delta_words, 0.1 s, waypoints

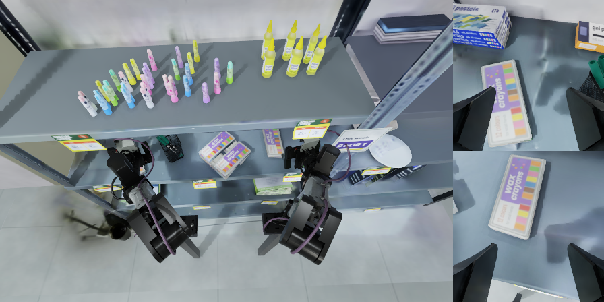R 274 790 475, -26 38 89, 96 1 28, 86. L -369 748 465, -25 20 95, 97 3 25, 86. Camera 880, 0 85 52, 100 1 0

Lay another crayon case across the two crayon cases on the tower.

R right 0 open 1 L left 43 down 22 away 10 tipnear 2 ccw 11 tipright 2 open 1
